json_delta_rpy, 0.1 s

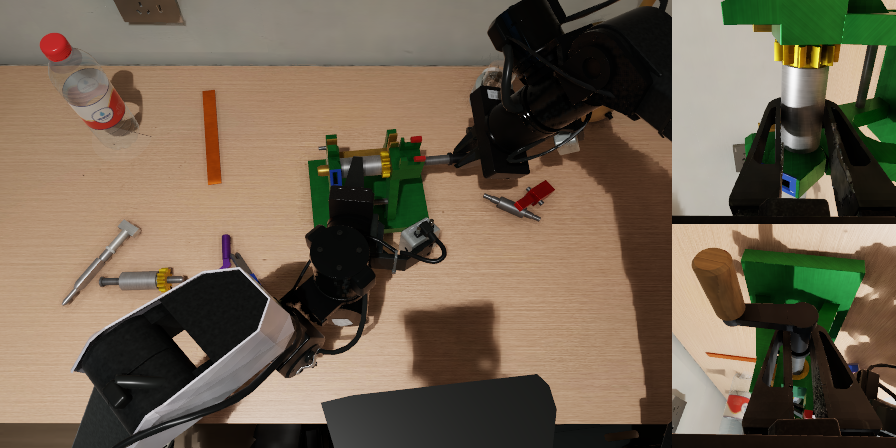R 396 -140 117, 14 35 -92, -99 2 -14, 12. L 392 -4 113, 96 -22 -17, -17 0 -99, 25. Camera 100 56 683, 37 -4 -93, -12 -99 0

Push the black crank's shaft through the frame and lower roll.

{"right": {"position": {"x": -0.1, "y": 2.4, "z": 0.1}, "grip": 0.00}, "left": {"grip": 0.00}}
